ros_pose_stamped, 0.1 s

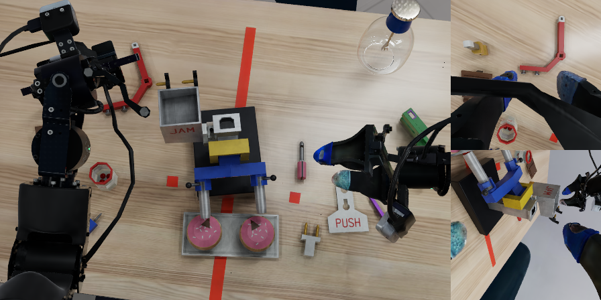R 290 -142 184, 1 91 -42, 2 42 91, 90. L 410 229 176, 52 19 -83, 42 -91 6, 39. Camera 60 -25 895, 32 4 -95, 12 -99 0
right_pose: {position: {x: 0.2904, y: -0.1423, z: 0.1843}, orientation: {x: -0.011, y: -0.842, z: -0.539, w: 0.001}}
right_gripper: {position: 0.0900}
left_pose: {position: {x: 0.4102, y: 0.2291, z: 0.1762}, orientation: {x: -0.933, y: -0.212, z: -0.289, w: 0.036}}
left_gripper: {position: 0.0392}

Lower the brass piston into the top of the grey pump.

right_pose: {position: {x: 0.2902, y: -0.1420, z: 0.1842}, orientation: {x: -0.010, y: -0.842, z: -0.539, w: 0.002}}
right_gripper: {position: 0.0911}
left_pose: {position: {x: 0.4105, y: 0.2556, z: 0.1636}, orientation: {x: -0.934, y: -0.231, z: -0.270, w: 0.047}}
left_gripper: {position: 0.0385}
